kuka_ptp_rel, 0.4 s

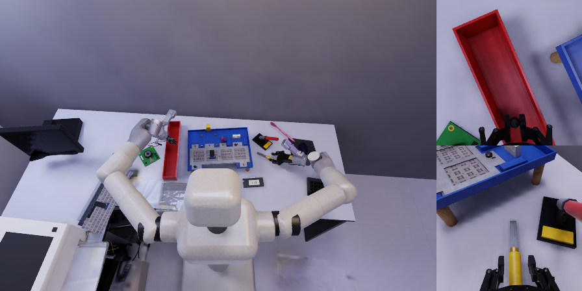R joints 68 62 -114 -60 71 -22 47, 468 -340 40, 42 70 -58, 86 -51 0, 35. L joints -85 43 101 -66 -96 58 3, 571 264 81, 29 -12 -95, -38 -93 0, 13. Camera -182 1 1288, 51 -1 -86, -3 -100 0

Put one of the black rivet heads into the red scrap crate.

R: GRIP(36.2)
L: PTP_REL {A1 0.43, A2 -1.67, A3 4.71, A4 1.85, A5 -1.11, A6 -4.29, A7 -1.22}
L: GRIP(25.8)
